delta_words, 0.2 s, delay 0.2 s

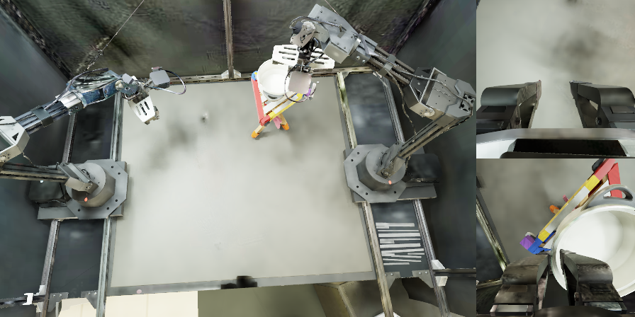R 157 720 496, 0 100 0, -98 0 18, 8. L -283 876 481, 22 97 13, 51 -1 -86, 30. Camera 1022, -1 94 34, 100 1 0

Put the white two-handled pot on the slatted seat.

R right 3 down 7 near 2 tipaway 1 tipleft 2 close 8 L right 0 close 1
